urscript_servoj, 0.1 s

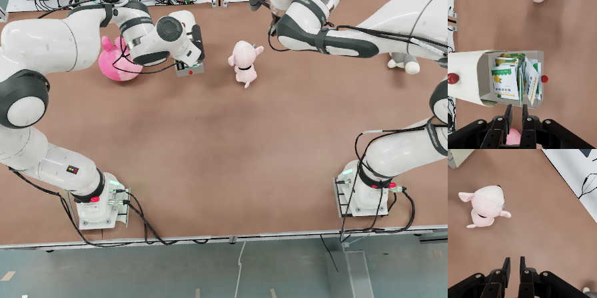R joints 17 -8 24 -119 -20 121 5, 465 -200 371, 37 -14 -92, 66 -66 36, 17. L joints -22 1 -21 -131 39 144 10, 469 180 236, 44 7 -89, -88 -13 -45, 18. Camera -276 21 1161, 35 0 -94, -4 -100 -2
servoj([0.3006, -0.1312, 0.4228, -2.0757, -0.3463, 2.1159, 0.0856]) # right
rq_move(205) # right
servoj([-0.3787, 0.0222, -0.3653, -2.2919, 0.6774, 2.5083, 0.1788]) # left
rq_move(203) # left

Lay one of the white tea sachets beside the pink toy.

servoj([0.3006, -0.1291, 0.4228, -2.0722, -0.3460, 2.1118, 0.0848]) # right
rq_move(203) # right
servoj([-0.3823, 0.0223, -0.3624, -2.2918, 0.6774, 2.5083, 0.1788]) # left
rq_move(204) # left
